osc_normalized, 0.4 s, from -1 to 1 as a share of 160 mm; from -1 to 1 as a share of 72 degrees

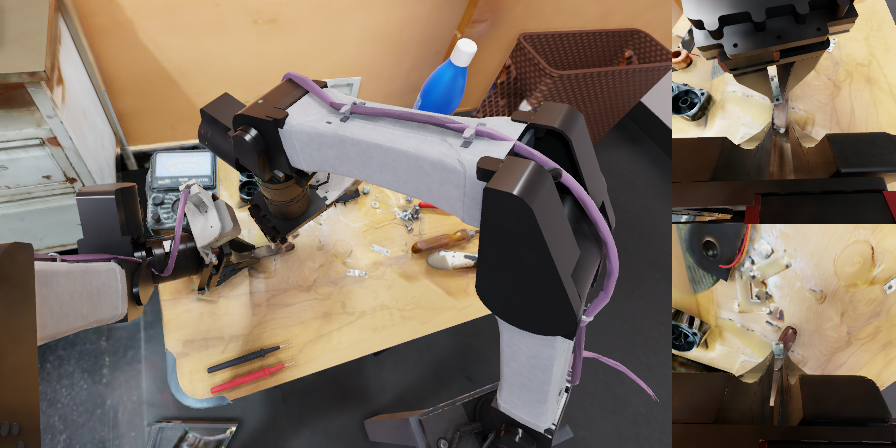R 333 -4 29, 7 -21 -98, -93 -36 1, 9. L 323 40 18, 11 -96 -27, -99 -12 0, 19. Camera 92 72 554, 40 -28 -87, -30 -94 16

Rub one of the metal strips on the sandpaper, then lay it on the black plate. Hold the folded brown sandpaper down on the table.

[-0.015, 0.102, -0.011, -0.006, -0.001, -0.002, 1.00, 0.000, 0.000, 0.005, 0.000, 0.000, 0.000, 0.83]
